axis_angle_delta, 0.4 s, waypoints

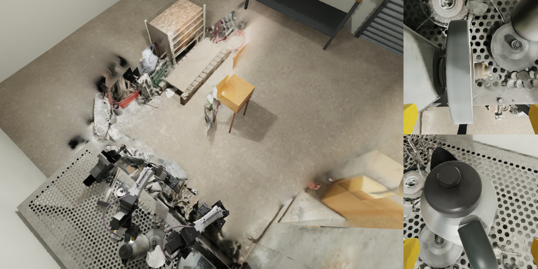R 414 -100 335, 68 30 -67, 39 -92 -2, 94. L 273 170 313, 47 -2 -88, -3 -100 0, 94. Camera 78 199 1639, -31 -25 -92, -63 78 0

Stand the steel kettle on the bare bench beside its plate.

right position: 1.9 2.8 1.3; rotation: 0.13 -0.73 0.67 5.9
